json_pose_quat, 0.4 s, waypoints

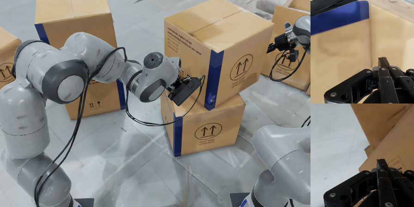R 715 -497 386, 22 75 -63, -76 53 37, 0. L 448 -124 388, 37 -40 -84, -42 74 -53, 0. Camera -450 0 1253, 70 1 -71, -2 -100 -4
{"right": {"position": [0.715, -0.497, 0.386], "rotation": [0.271, -0.349, 0.831, 0.337], "gripper": 0.000}, "left": {"position": [0.448, -0.124, 0.388], "rotation": [0.129, -0.262, 0.923, -0.251], "gripper": 0.000}}

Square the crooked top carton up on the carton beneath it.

{"right": {"position": [0.721, -0.485, 0.394], "rotation": [0.272, -0.361, 0.819, 0.353]}, "left": {"position": [0.449, -0.129, 0.387], "rotation": [0.129, -0.263, 0.923, -0.250]}}
